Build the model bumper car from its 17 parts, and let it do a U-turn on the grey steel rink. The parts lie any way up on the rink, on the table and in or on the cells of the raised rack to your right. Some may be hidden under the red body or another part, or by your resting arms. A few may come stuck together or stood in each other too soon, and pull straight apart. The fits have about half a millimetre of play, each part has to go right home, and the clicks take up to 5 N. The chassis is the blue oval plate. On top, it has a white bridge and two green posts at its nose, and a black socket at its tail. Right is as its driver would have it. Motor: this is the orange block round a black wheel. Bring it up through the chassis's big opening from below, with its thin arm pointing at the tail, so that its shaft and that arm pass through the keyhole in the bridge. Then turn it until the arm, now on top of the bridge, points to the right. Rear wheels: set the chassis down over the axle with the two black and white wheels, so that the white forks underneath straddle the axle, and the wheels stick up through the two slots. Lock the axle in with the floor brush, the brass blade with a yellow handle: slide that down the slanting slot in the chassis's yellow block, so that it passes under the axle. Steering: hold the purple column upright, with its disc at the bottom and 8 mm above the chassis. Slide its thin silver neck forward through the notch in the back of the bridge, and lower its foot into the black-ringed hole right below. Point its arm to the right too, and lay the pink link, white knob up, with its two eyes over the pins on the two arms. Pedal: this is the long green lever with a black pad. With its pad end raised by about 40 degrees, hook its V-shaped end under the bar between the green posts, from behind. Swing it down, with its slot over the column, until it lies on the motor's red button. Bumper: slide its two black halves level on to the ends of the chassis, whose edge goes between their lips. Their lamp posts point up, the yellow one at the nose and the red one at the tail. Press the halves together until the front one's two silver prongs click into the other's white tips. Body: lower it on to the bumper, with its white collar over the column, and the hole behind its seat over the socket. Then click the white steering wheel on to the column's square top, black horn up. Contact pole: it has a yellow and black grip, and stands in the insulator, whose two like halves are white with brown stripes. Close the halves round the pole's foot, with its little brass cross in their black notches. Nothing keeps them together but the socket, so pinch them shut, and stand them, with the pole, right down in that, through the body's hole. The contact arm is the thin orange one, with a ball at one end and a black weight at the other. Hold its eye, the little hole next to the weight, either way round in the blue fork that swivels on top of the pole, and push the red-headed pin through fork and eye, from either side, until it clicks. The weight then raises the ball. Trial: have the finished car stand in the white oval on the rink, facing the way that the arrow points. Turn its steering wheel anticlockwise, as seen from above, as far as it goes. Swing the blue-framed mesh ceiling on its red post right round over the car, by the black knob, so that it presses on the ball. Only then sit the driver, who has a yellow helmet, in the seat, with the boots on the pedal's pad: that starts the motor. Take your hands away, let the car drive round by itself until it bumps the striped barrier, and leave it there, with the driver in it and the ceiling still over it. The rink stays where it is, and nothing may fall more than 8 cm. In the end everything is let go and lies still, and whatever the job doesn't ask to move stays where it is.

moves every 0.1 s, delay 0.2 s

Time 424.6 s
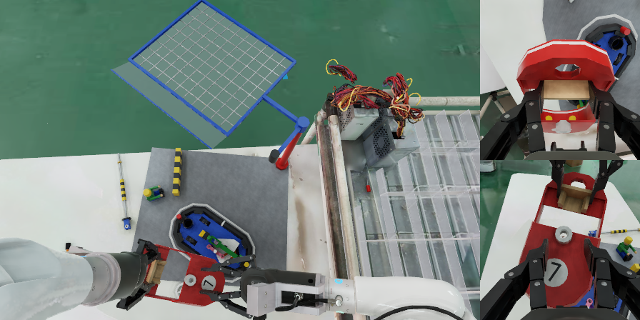C570 R487677243407535509503484599040e598620189 L463677248510599504523494597048e421562207

R491502500
R492503500
R494503499
R496503499
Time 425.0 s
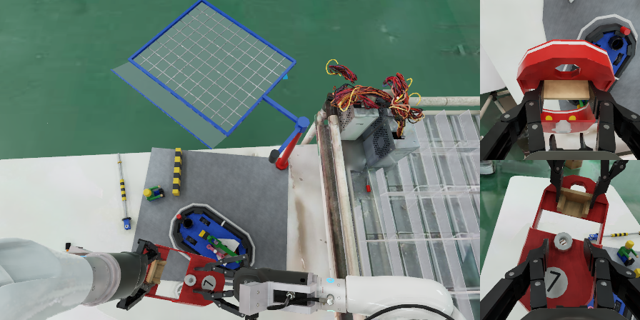C570 R484677244406534509504484599040e596621190 L463677248510599504523494597048e421562207

R496503499
R496504499
R496504498
R497504498500500500460
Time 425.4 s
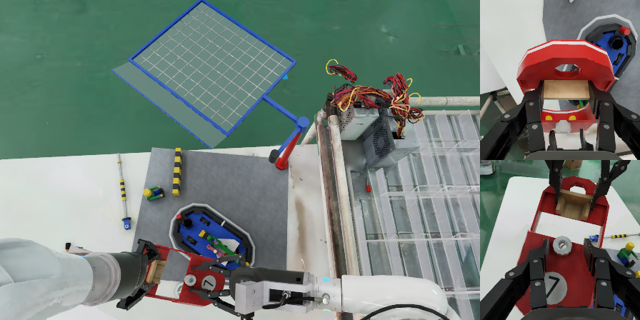C570 R483677244406534509504484599040e595621190 L463677248510599504523494597048e421562207

R499503499500500500460
R500501499500500500473
R500500500500500499479
R500501500500500499479
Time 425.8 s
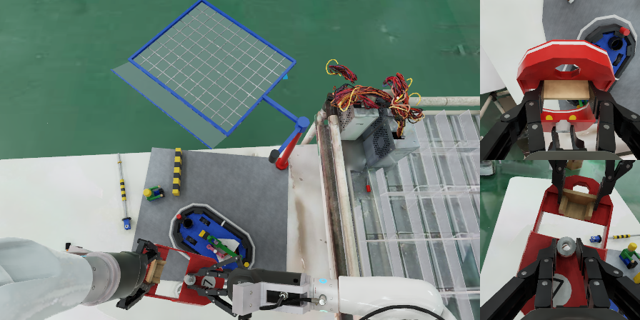C570 R482678243406533509504484599023e595622190 L463677249509599504523494597048e421562207

R500501501500500500479
hold
hold
hold
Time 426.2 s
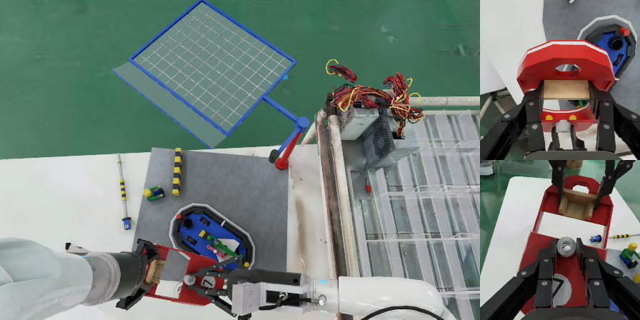C570 R482678243406534509504484599023e595622190 L463677248509599504523494597048e421562207

hold
L501500500500500500516
L501500500500500500516
L500500500500500500514
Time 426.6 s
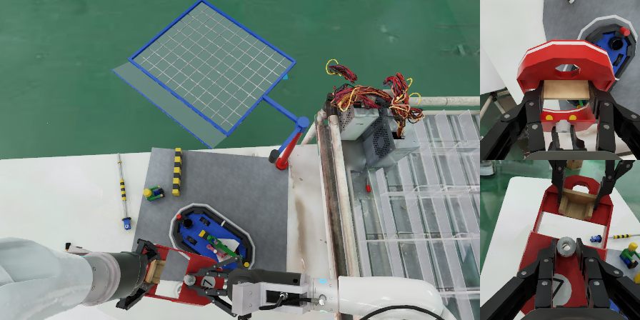C570 R482678243406534509504484599023e595622190 L463677248509599504523494597049e421562207

R499498498
R499498498
hold
hold
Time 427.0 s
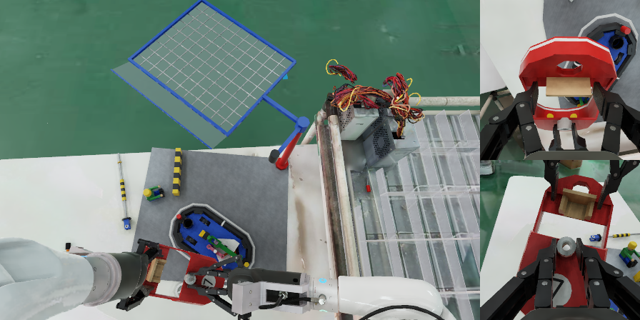C570 R482679243406534509504484599023e595622190 L463677248510599503523494597063e421562207

L498493500
L497486500
L497477499
L496471499
L497480500
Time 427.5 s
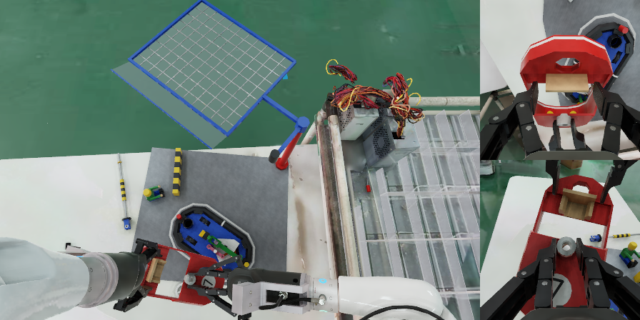C570 R482679243406534509504484599023e595622190 L463672248509599504524494597063e421559207

L499494500
L499501499
hold
hold
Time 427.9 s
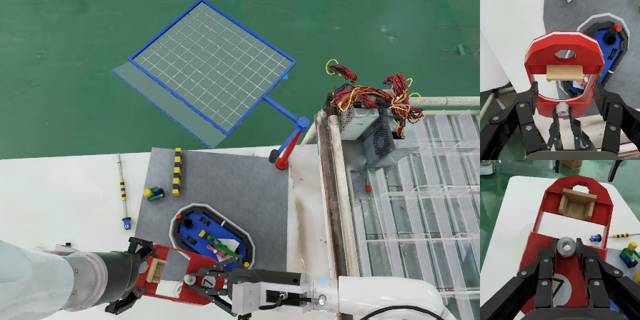C570 R482679243406534509504484599023e596620190 L462667248510599504523494597063e421556206

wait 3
R504504510497503494490
R509507520494507488490
R512508528495509485490
R513510527495509484490
R513510526495509485490
R512509527495509485490
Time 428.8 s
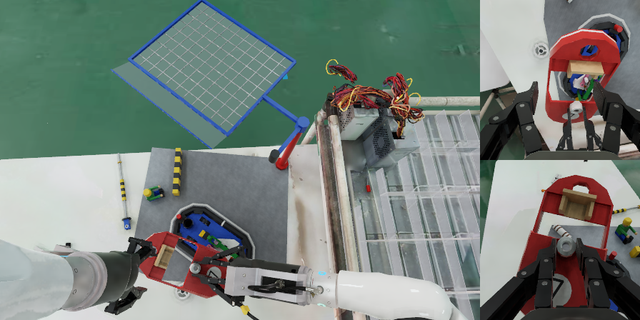C570 R485682251416552514514495599023e599611194 L462667248510599504523494597063e421557206

R511509526496509486490
R507505522498507488490
R506505516499505491490
R505505513499504493490
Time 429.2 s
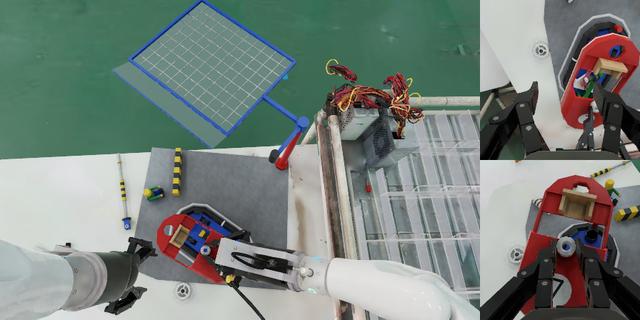C570 R490685261429568520527500596023e597599200 L462667248510599504523494597063e421557206

R504506511499504494490
R503505511499503495490
R502504509500502496490
R501505505
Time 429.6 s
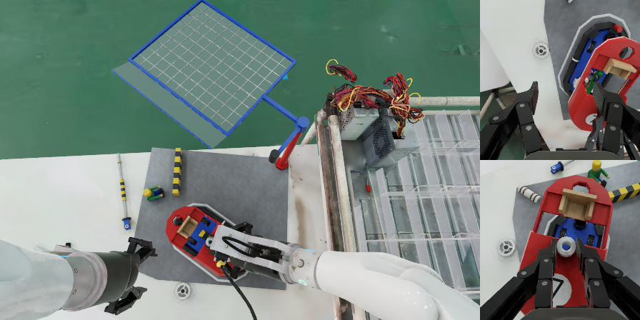C570 R492687265437574522533500595023e594593204 L462667248510599504523494597063e421557206

R500507502
R500508502
R500509501
R499505502
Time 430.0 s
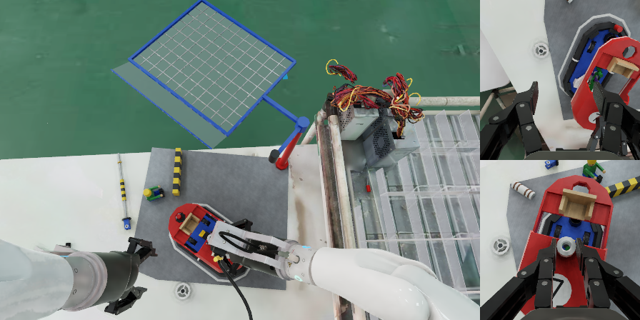C570 R493689266438575522533500594023e592592205 L462667248510599504523494597063e421557206

R498501502
R498499502
R499499502
R499500502
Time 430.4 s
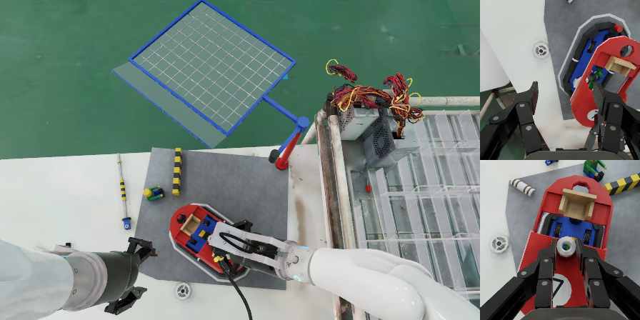C570 R493690266438576522534500594023e591593205 L462667248510599504523494597063e421557206

R499500502
R499500502
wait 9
R501508500499500499490
R502516500
R501519498
R501516497
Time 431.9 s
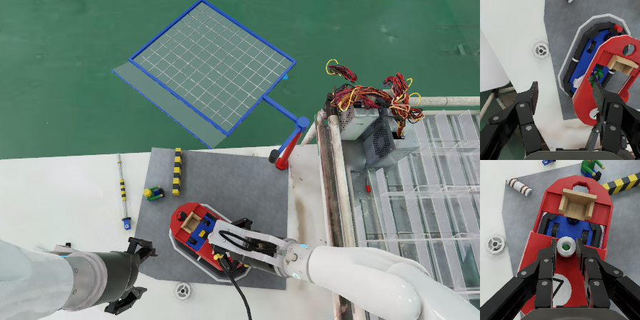C570 R493693267439576523534499594023e590595205 L462667248510599504523494597063e421557206

R500511499
R500509499
R499507499
R499506499
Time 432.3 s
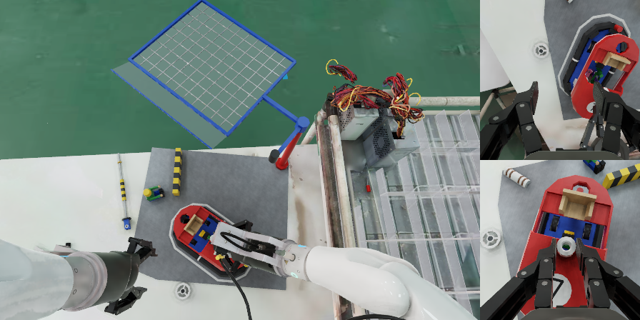C570 R494699267439576522533499594023e589599205 L462667248510599504523494597063e421557206

R499506500
R499507500
R499506499
R498503499
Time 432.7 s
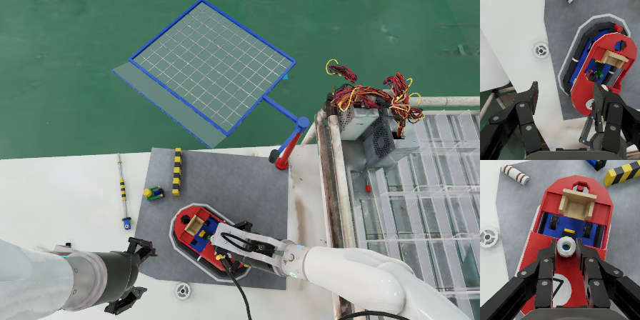C570 R494702267439576522533499594023e588601205 L462667248510599504523494597063e421557206

hold
hold
hold
hold
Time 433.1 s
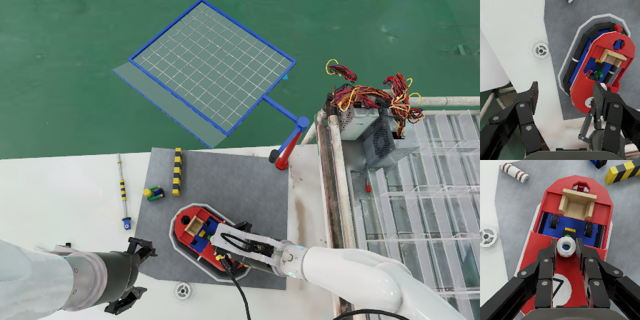C570 R493703267439576522533500594023e588602204 L462667248510599504523494597063e421557206

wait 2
R500502499
R500505499500501500490
R501507499
R502508498
R503508499
R503508499
R503509498
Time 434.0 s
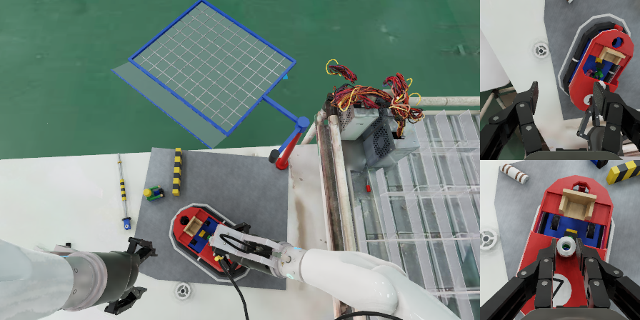C570 R493704267439576523534500594023e587603204 L462667248510599504523494597063e421557206

R504511497
R505513495
R506514494
R507517493
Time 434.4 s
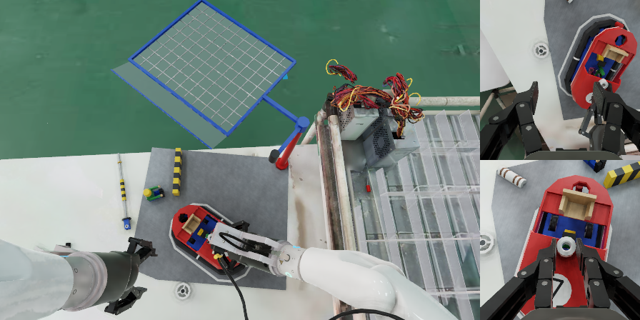C570 R491704268438574524535499594023e587604204 L462667248510599504523494597063e421557206

R508519492498499498490
R510522490498499497490
R511524488497500496490
R513525488497499496490
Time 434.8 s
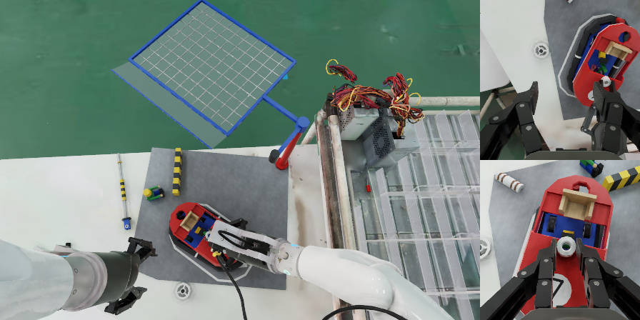C570 R490704270436573525535499594023e585606204 L462667248510599504523494597063e421557206

R514524486498498496490
R515524484497499496490
R516524485497499495490
R516524484497498495490
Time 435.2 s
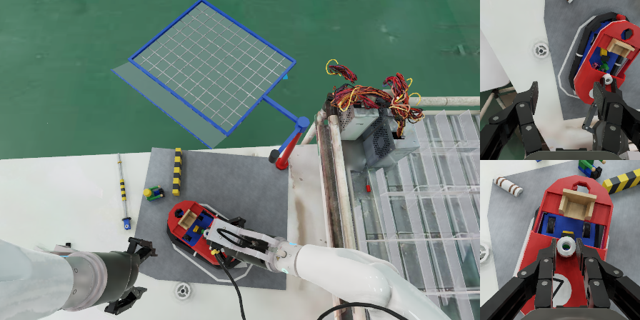C570 R489704271436572525536499593023e585606204 L462667248510599504523494597063e421557206

R516524484498498495490
R516524484497498495490
R516524484497498495490
R516524484497498495490
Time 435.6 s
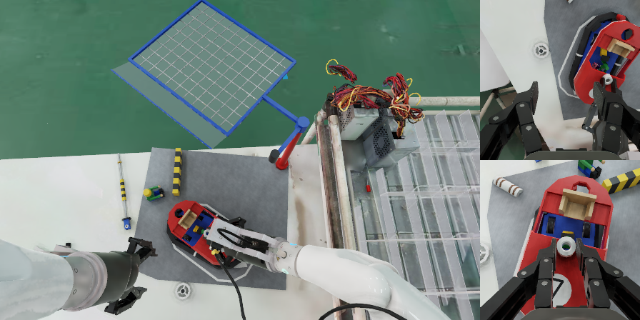C570 R489704271436572526536499593023e585606204 L462667248510599504523494597063e421557206

R516524484497498495490
R516524484497498495490
R516524484497499495490
R516524484497499495490
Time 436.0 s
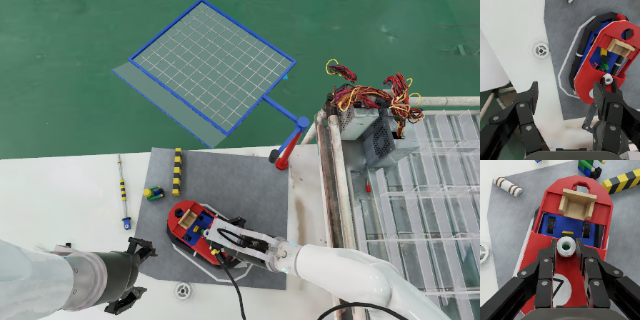C570 R489704271436572525536499593023e585606204 L462667248510599504523494597063e421557206

R517524484498498495490
R500500500500500500490
hold
R502503498
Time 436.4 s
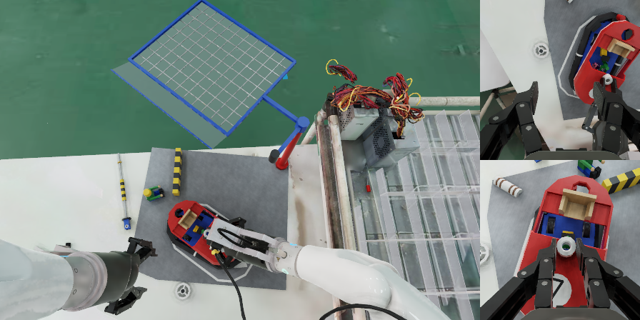C570 R489704271436572526537499593023e585606204 L462667248510599504523494597063e421557206

R503504497
R503504497
R503504497
R503504497
R503502497499498498490
R503500497499496498490
R503500497499492497490
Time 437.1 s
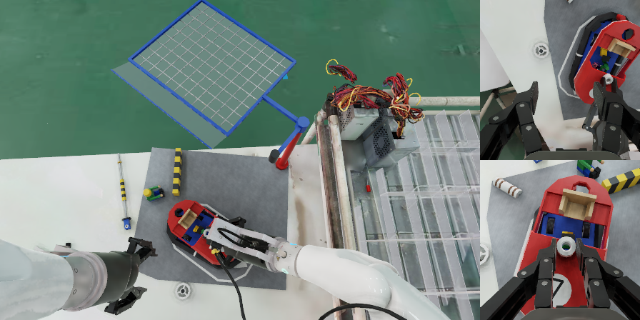C570 R489704271436573525536500593023e583606204 L462667248510599504523494597063e421557206

R503499497498490496490
R502500498498493497490
R499502497498497498490
hold
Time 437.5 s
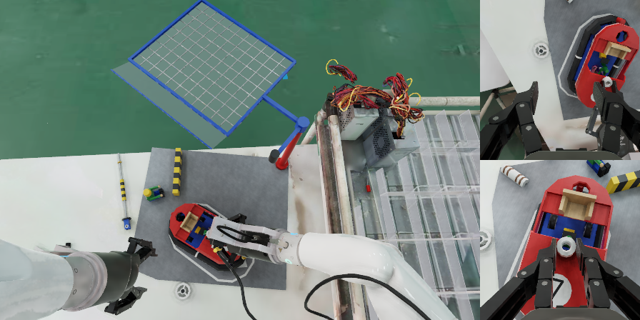C570 R491704270437576517525500597023e576605207 L462667248510599504523494597063e421557206

hold
R502501501
R502501501
R502501500
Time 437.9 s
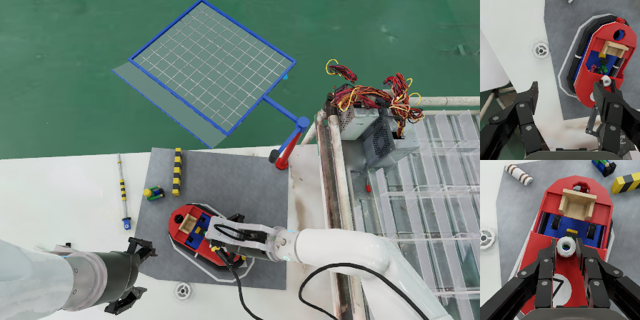C570 R490704270437576515524501597023e572605208 L462667248510599504523494597063e421557206

R502501500
R502501501
R502501502
R502501501
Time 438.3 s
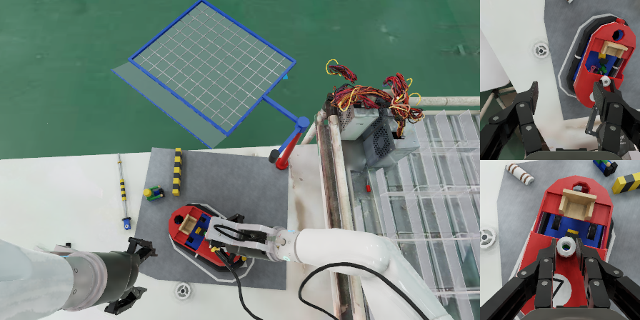C570 R490704270437576515524501597023e572604208 L462667248510599504523494597063e421557206

R502501501
R502501501
R502501501
R501501501
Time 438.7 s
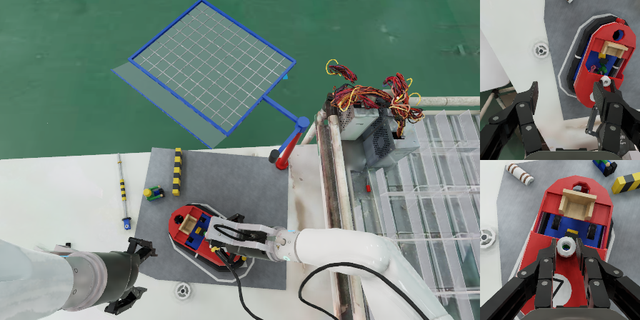C570 R490704270437576515524501597023e572604208 L462667248510599504523494597063e421557206

R502501501
R502501501
R502501501
R502501501
R502501501
R502501501
R502501502
R502497502
R500493502
R501490502501501501490
R502491502502503501490
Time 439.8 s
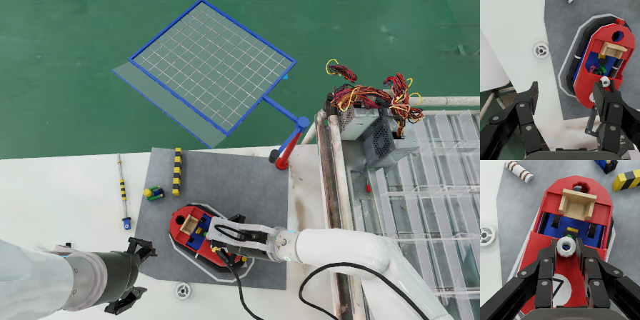C570 R491704269438577515524501597023e574604208 L462667248510599504523494597063e421557206

R505496501502503501490
R505497503
R503501503
R500503502
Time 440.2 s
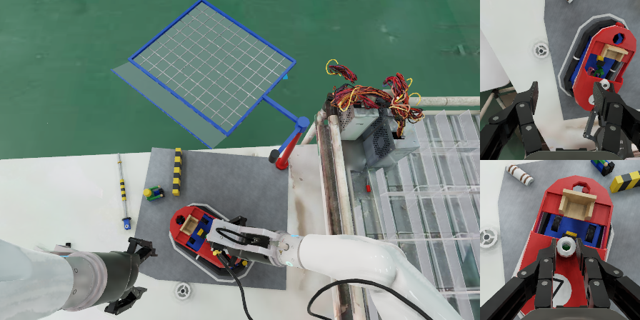C570 R492703269437576518527500596023e579603207 L462667248510599504523494597063e421557206

R499502502
R497498502
R496496501
R497496502
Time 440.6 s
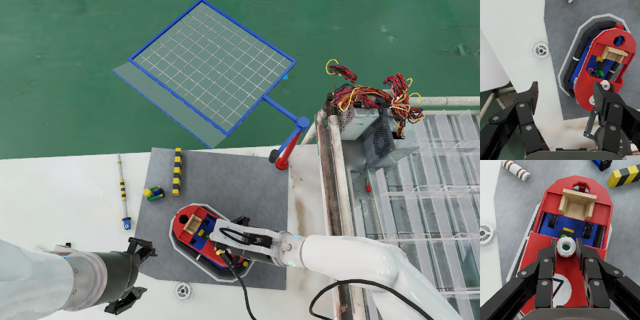C570 R493704269438576518527499596023e580604206 L462667248510599504523494597063e421557206

R497497502
R497497502
R497496501
R497497501
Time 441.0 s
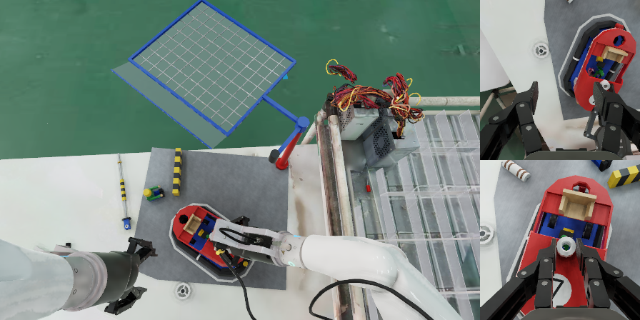C570 R493704269438576518527499596023e580604206 L462667248510599504523494597063e421557206

R497497502
R498497502
R497496501
R497497502
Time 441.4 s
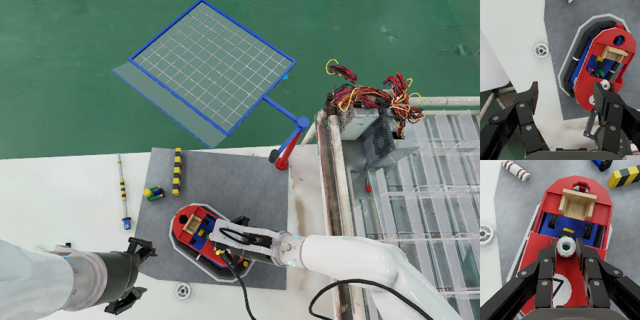C570 R493704269438576518527499596023e580604206 L462667248510599504523494597063e421557206

R499498503
R498497502
R497496501
R498497501
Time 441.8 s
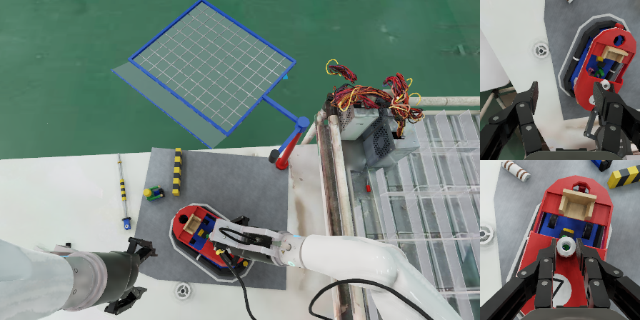C570 R493704269438576518527499596023e580604206 L462667248510599504523494597063e421557206

R498497502
R498497502
R499497502
R499497502
R499498503
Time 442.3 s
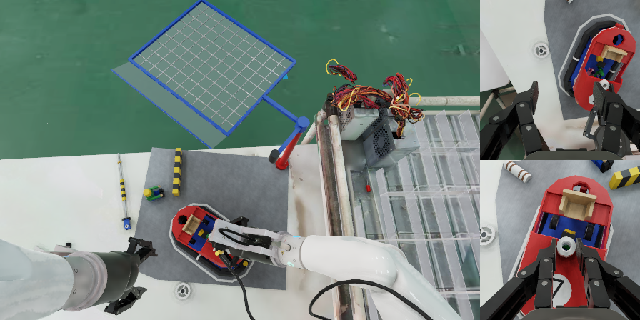C570 R492704269438576518527500596023e580604206 L462667248510599504523494597063e421557206

R499498503
R498497502
R497497501
R497497501
